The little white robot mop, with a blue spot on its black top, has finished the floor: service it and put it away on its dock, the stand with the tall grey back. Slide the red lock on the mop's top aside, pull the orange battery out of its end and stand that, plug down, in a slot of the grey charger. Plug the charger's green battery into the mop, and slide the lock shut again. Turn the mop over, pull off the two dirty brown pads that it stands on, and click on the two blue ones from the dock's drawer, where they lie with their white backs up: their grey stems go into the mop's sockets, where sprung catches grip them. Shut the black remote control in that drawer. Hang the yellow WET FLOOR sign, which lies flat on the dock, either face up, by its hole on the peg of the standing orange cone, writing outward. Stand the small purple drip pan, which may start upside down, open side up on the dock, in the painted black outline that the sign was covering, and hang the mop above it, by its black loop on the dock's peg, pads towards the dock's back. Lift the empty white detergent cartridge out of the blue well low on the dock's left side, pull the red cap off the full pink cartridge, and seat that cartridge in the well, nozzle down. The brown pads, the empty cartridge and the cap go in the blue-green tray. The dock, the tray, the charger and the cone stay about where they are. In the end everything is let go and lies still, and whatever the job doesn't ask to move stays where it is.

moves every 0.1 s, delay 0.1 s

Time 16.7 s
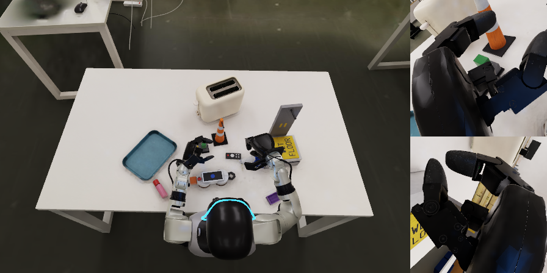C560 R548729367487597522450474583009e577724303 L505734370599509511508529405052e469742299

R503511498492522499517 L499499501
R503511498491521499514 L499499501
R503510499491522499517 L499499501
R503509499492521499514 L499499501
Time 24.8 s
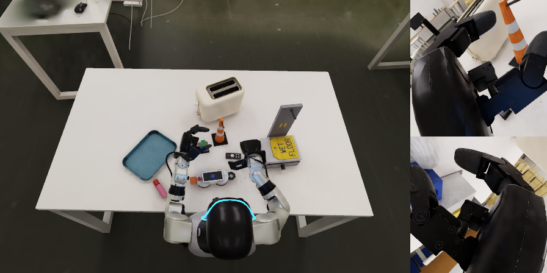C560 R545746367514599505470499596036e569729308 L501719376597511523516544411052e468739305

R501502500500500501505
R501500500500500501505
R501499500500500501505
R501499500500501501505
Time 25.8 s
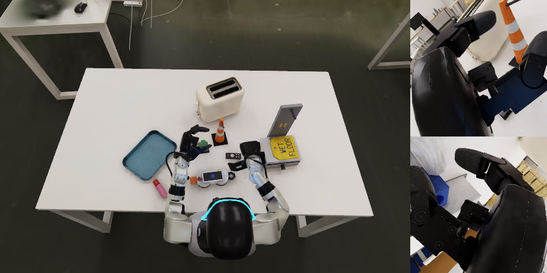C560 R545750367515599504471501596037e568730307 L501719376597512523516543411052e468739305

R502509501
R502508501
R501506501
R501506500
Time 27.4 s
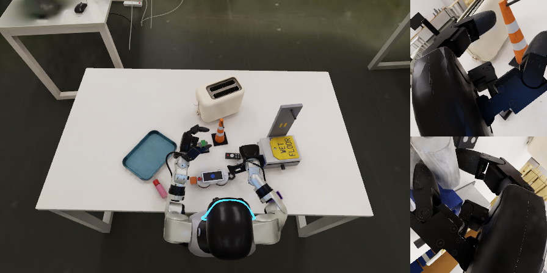C560 R546757367515599504472500596028e567732305 L501719376597512523516543411051e468739305

hold
hold
hold
hold
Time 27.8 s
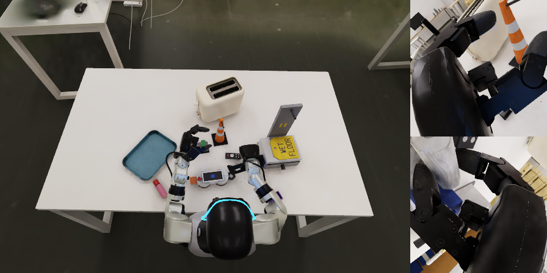C560 R546757367515599504472500596028e567732305 L501719376597512523516543411051e468739305

R500495500
R499490500
R498482500
R497476501
R497476501
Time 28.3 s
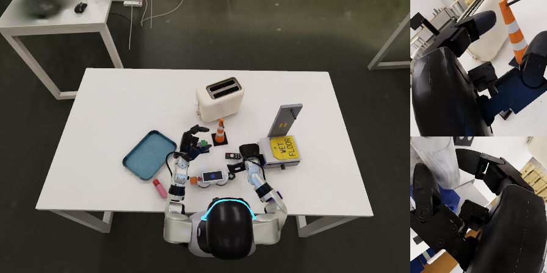C560 R545754367515599502473502596028e567731306 L501719376597512523516543411051e468739305

R498479501
R500485502
R501491502
R501494502
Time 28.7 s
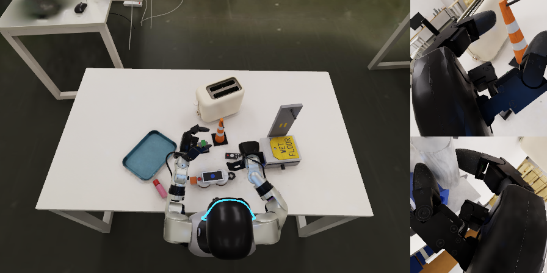C560 R544749367515599503472502596028e567730308 L501719376597512523516543411051e468739305

R501495502
R501495502
R501495502
R501495502
R501495502
R501496502
R500497501
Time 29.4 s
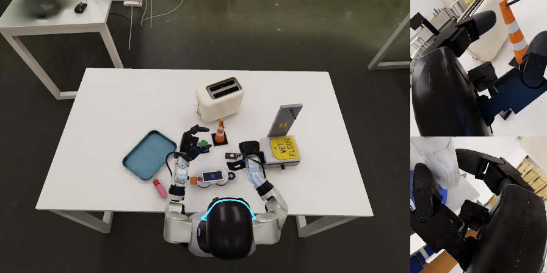C560 R544748367515599503472501596028e567730308 L501719376597512523516543411051e468739305

hold
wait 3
R500499500502500502490
R500498499504501503490
R499497499508502507490
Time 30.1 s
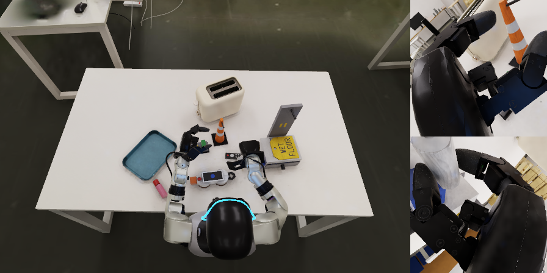C560 R544748367514599505473499596028e567730307 L501719376597512523516543411051e468739305

R498496498511504509490
R497494497515505512490
R495493497518505513490
R496491497519506514490
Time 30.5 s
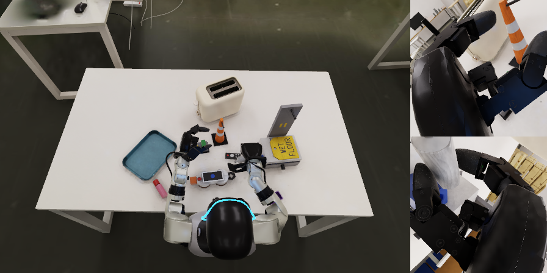C560 R544747366503598518478483596028e567733303 L501719376597512523516543411051e468739305

R496491498519506514490
R496491498519506514490
R495491497519505514490
R494492496519505514490
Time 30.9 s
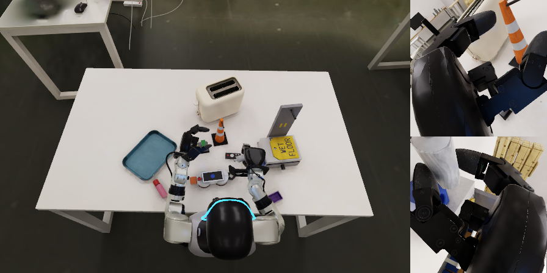C560 R543744365490591540491459591028e564738295 L501719376597512523516543411051e468739305

R494493496518505514490
R493493496518504514490
R493493496518504514490
R491491496517501515490
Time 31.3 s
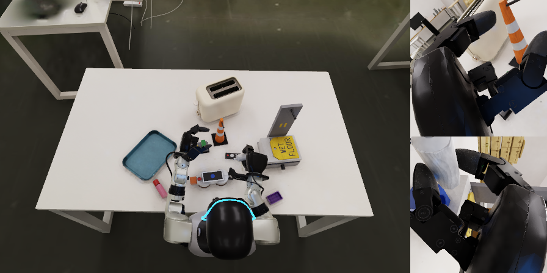C560 R543741364481577561507439579028e559741288 L501719376597512523516543411051e468739305

R491490496516500515490
R489487497514495516490
R487485498513491516490
R485481499511486516490
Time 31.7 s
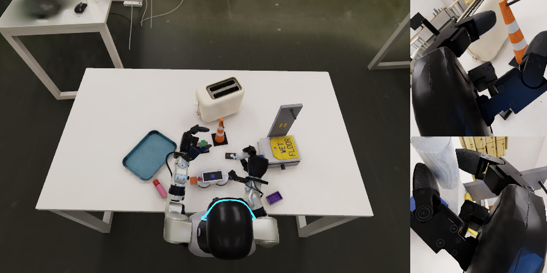C560 R541736364469559575519427566028e556743285 L501719376597512523516543411051e468739305

R484480499510484516490
R483475499510482516490
R482473498510481515490
R481471497510480515490
